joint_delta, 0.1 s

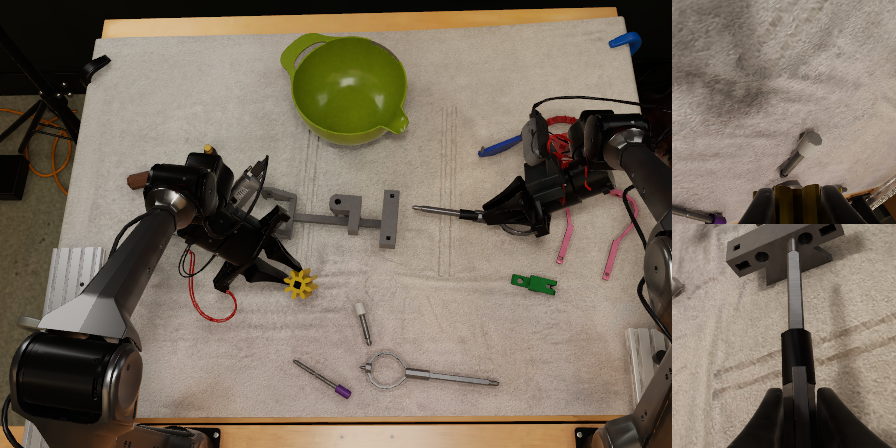R joints 1 115 -72 64 -58 -74, 343 -154 55, -12 85 -52, 89 -14 -43, 14. L joints -6 94 -55 66 42 -38, 250 146 79, -21 -65 -73, 60 -67 43, 19. Camera -33 17 968, 37 6 -93, 0 -100 -7

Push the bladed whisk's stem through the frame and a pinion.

R509525476491521481486 L479513464495506597481
